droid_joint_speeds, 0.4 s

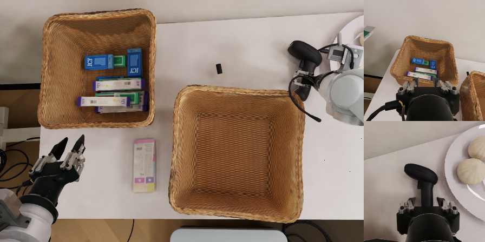R joints 11 61 -74 55 135 -27 33, 681 -218 27, 36 5 -93, -21 -97 -14, 62. L joints -34 -3 84 -126 -116 12 -43, 492 342 277, 71 0 -70, 13 -98 13, 39. Camera 433 45 905, 15 10 -98, 0 -99 -10

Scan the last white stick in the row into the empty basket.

[0.15, -0.24, 0.05, 0.43, 0.10, 0.03, 0.24, 0.31, 0.00, 0.00, 0.00, 0.00, 0.00, 0.00, 0.00, 0.57]
